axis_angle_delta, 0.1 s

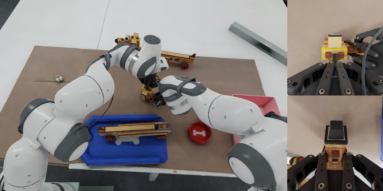R 543 -44 50, 30 57 -76, -89 46 0, 32. L 559 -6 123, -2 1 -100, -45 -89 0, 0. Camera 0 -1 975, 51 1 -86, 6 -100 2

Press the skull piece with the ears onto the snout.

right position: 0.0 0.0 0.0; rotation: -0.81 0.52 -0.27 0.1; gripper: 0.0
left position: -0.1 -0.4 0.0; rotation: -0.64 -0.54 -0.55 0.2; gripper: 0.1
